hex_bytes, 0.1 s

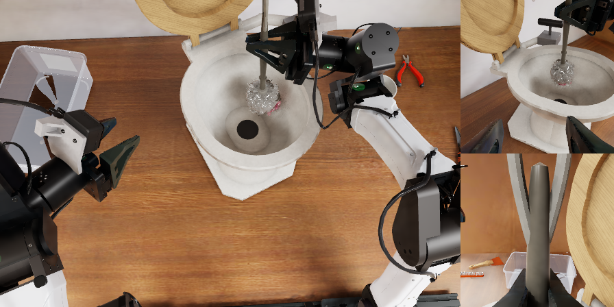R 44 514 408, -99 -12 4, 5 -3 100, 12. L -157 519 245, 60 27 75, 78 -1 -62, 46. Camera 901, 1 92 38, 100 -1 0

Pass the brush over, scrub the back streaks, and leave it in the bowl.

7ED7FF8177F77D8807FFF800800800800800800800
